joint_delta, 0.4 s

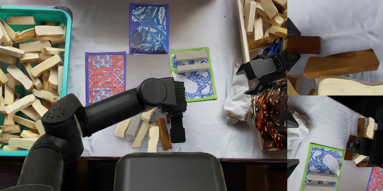R joints -26 -63 42 -99 0 2 79, 374 -276 194, -15 41 -90, 94 34 -1, 55. L joints -40 7 -80 -70 -55 -20 -73, 314 -60 22, 0 0 -100, -8 100 0, 33. Camera 146 33 1171, 19 0 -98, 0 -100 0

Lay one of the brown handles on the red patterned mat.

R500500500500500500500501 L499516511450513510462467
